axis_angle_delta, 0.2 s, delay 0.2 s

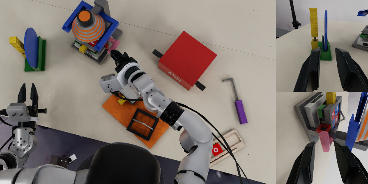R 371 105 93, 57 65 -51, 32 40 86, 29. L 225 335 85, 97 25 1, 25 -97 0, 22. Camera 85 -28 911, 23 5 -97, 21 -98 0

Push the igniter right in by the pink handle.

right position: -3.0 -3.2 3.6; rotation: -0.06 -0.79 -0.60 0.7; gripper: 2.9
left position: 0.0 0.0 0.0; rotation: 0.80 0.11 -0.59 0.1; gripper: 2.3
